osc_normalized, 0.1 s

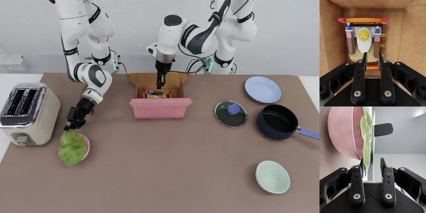R 608 -434 88, 92 -38 -7, 6 -4 100, 34. L 372 -26 133, 8 -14 -99, -100 -5 -8, 26. Camera 1052 -32 900, -58 1 -81, 0 100 2

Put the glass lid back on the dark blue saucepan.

[-0.003, 0.002, 0.023, -0.007, -0.040, -0.001, 0.22, 0.027, 0.089, 0.014, 0.009, 0.002, 0.037, 0.42]
